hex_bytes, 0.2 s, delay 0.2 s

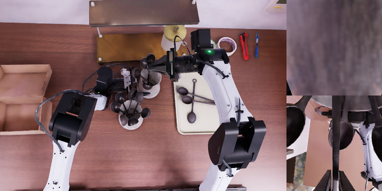R 62 649 298, -92 38 5, 0 13 -99, 11. L 57 815 300, 99 6 9, 9 0 -100, 84. Camera 864, 5 96 29, 100 -5 0

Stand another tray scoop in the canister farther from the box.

85B8048278088117F4FFF80080080080080080040F
